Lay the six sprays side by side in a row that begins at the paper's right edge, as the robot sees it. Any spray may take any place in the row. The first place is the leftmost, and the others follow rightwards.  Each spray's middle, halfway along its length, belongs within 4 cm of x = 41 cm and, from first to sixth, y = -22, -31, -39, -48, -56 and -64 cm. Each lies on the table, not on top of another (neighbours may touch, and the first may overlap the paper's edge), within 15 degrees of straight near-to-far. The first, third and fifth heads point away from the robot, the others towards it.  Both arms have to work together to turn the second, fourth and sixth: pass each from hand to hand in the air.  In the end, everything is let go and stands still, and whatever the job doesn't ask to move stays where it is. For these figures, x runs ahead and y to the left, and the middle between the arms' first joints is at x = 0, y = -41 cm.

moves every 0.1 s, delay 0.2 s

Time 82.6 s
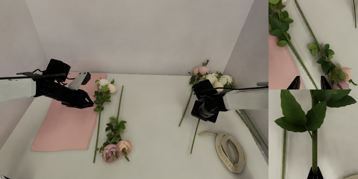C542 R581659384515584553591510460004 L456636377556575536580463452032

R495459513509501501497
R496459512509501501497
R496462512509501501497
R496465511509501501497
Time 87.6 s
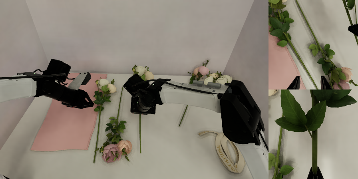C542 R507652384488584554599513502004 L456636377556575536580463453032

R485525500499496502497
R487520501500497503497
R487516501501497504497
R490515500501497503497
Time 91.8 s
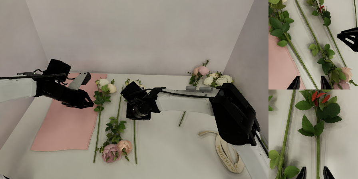C542 R505655384481581555598519506027 L456636377556575536580463453032

R553480518503511498500
R542476517504510499500
R539471519506510500500
R539469519506510501500
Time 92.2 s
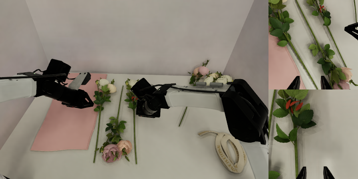C542 R518657387489583554599514497027 L456636377556575536580463453032

R547472519506511500500
R539473517506509501500
R542472520507510501500
R541472521507510501500
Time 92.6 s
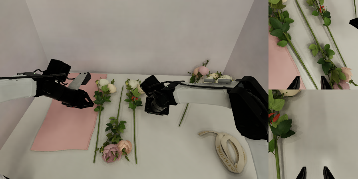C542 R530656391496584555599512489027 L456636377556575536580463453032

R545473522507510500500
R537472520507509500500
R540473520508509500500
R540475519508509499500
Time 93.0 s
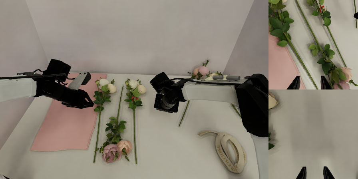C542 R541656395502583555597511480027 L456636377556575536580463453032

R546476520507509498500
R538475518507508499500
R539480520508508498500
R537484517508508498500
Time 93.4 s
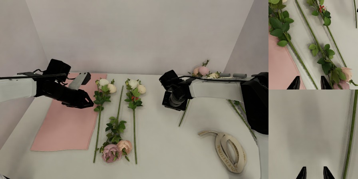C542 R553656399508583555596509472027 L456636377556575536580463453032

R537488517508508498500
R533487517507507498500
R529487517507506498500
R523488515507505498500
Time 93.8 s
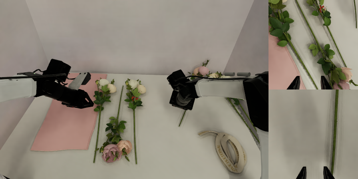C542 R562659401514582555593508465027 L456636377556575536580463453032

R519491512506504498500
R517494509505504498500
R516494509505504498500
R515496509504503498500
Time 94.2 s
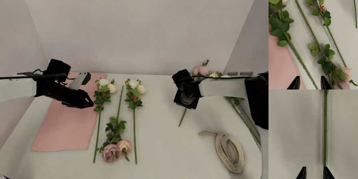C542 R567659404516581557592508462027 L456636377556575536580463453032

R515497508504503498500
R515498508504503498500
R515499507503503497500
R512498506503503497500
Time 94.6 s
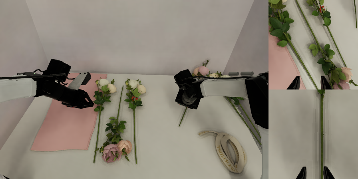C542 R569659405517580558591509460027 L456636377556575536580463453032

R510497506502502497500
R509497505502502497500
R509497505502502497500
R508497505502502498500
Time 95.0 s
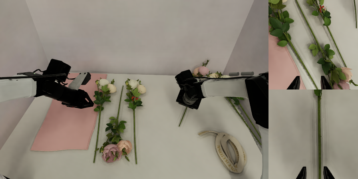C542 R570659405518579558591509459027 L456636377556575536580463453032

R508497505502501498500
R507498504
R505498503
R503499501
hold
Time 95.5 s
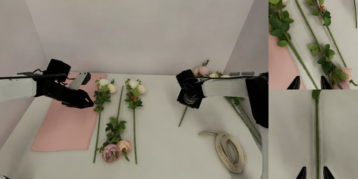C542 R572659407520578559590509458027 L456636377556575536580463453032

hold
hold
hold
hold
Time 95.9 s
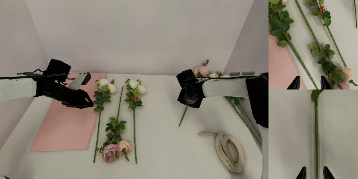C542 R572659407520578560591508459027 L456636377556575536580463453032

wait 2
R502507504
R504516509
R506524513
R507532514
R503528512
R499520510
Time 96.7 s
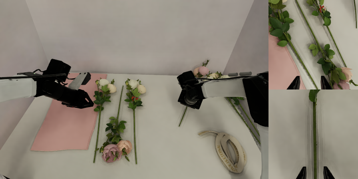C542 R575665409522578559590507457027 L456636377556575536580463453032

R495512508501498502500
R494508506501498502500
R494507505
R495507503
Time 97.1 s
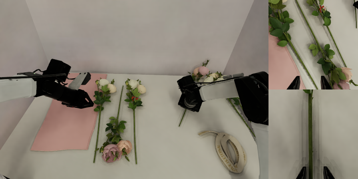C542 R576670411522578559590506458027 L456636377556575536580463453032

R495505503
R495503502
R495503502
R495503502
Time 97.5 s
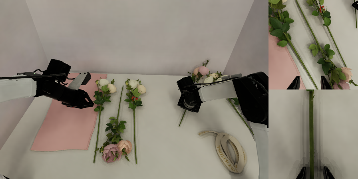C542 R576671411522577559590506458027 L456636377556575536580463453032

R495503502
R496502501
R496502501499499502473
R496502501499499502473
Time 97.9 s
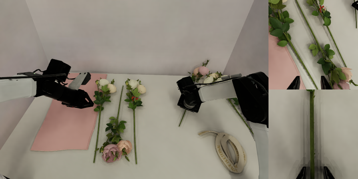C542 R576671411522577560590507458027 L456636377556575536580463453032

R497502501499499502485
R497501501
R497501500
R498501500
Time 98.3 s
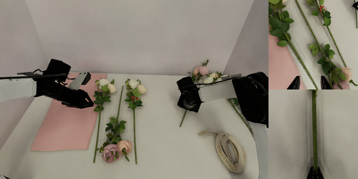C542 R575671412521577560591507458005 L456636377556575536580463453032

R499492498503500499496
R500482497506500497496
R499468492509500496496
R501455487510500494496
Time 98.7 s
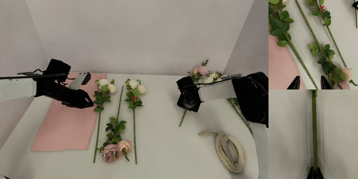C542 R575671412520577560591508459005 L456636377556575536580463453032

R500440479510501494496
R499426478512501494496
R502422479512503495496
R507428478511504495496
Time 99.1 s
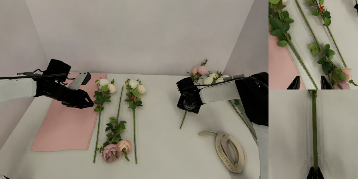C542 R572665407519576562592508462005 L456636377556575536580463453032

R511450483507505495496
R513470486505506495496
R513483490503506495496
R512486492504506495496
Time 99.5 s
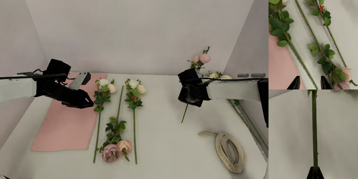C542 R571650404519572567593510464005 L456636377556575536580463453032

R511484493505505496496
R510483495505505496496
R509483496505504497496
R507482500506504498496
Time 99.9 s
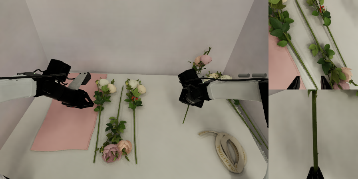C542 R572651402522572566592507462005 L456636377556575536580463453032

R505486501505503499496
R503495501
hold
R499504501
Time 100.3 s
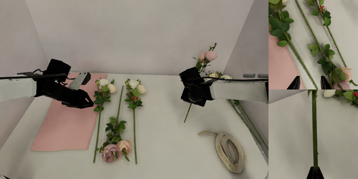C542 R574645402526568569591507459005 L456636377556575536580463453032

R498503501
R497503501
R498503501
R498503501
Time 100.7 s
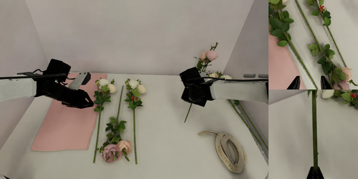C542 R575645402526568569591507459005 L456636377556575536580463453032

R499503501
R499504500
R499504500
R499504500
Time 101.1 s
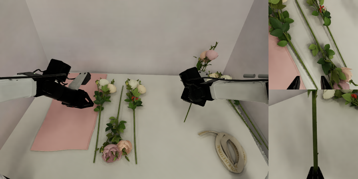C542 R574645402525568569591508459005 L456636377556575536580463453032

R494501497498494500496
R489499494498488500496
R481496489497480501496
R474490487497474501496
R469478487499470503496
R466471490501468504496
R465472489501467504496
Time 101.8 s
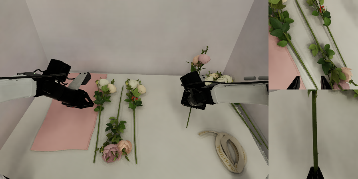C542 R570648398515572568596505474005 L456636377556575536580463453032

R465477487500467503496
R465481485500466503496
R464482484499466503496
R464483483500465503496 L505495498502504503500
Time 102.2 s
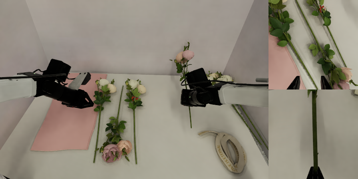C542 R563643394495573568600507500005 L456636377556575536580463453032

R463483483500465503496 L509490496505508505500
R464484481500465503496 L515484494509513509500
R464485479500465503496 L520480491512517512500
R464486478499465503496 L522479488514520514500
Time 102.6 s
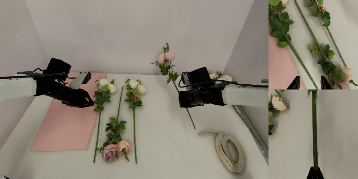C542 R554642391475574562596509527005 L458634378556575537579466448032

R464485477499465503496 L520479488514520515500
R463483477499465504496 L517479488514520516500
R462480479500465505496 L516479488515520517500
R460478481500465505496 L516481488515520517500
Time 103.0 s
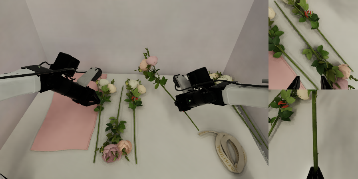C542 R548643385460577551585511551005 L466627376555575536570483431032

R461481480500464505496 L517484487514520517500
R461487479498464505496 L518489487514520518500
R463493476497464504496 L520492488514520518500
R464495475496464503496 L521498487514520518500
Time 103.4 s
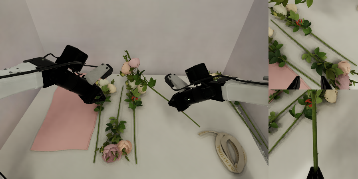C542 R539638381446575538568512572005 L473619373553576538556502417032

R465493474496464504496 L522501487514519518500
R465490473496464505496 L523501488514519518500
R466490472496464505496 L524499489515519518500
R467491470495465505496 L523502491515519517500
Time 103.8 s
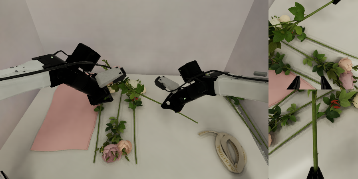C542 R530639377438576520545514588005 L482617369550578538537521409032

R468492470494465505496 L519506491515519517500
R477492474494473505496 L510508494511513514500
R482492476494477505496 L507511497511512513500
R487492477494481505496 L506511498510511511500
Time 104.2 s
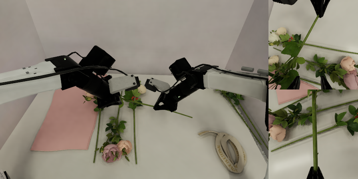C542 R522638373435576501520515597005 L490617366547579539516535408032

R486490480495482505496 L507512498510511510500
R485490482495484506496 L508513498509510508500
R488491483495488506496 L507514498507508507500
R491492485494491506496 L505517499506507507500
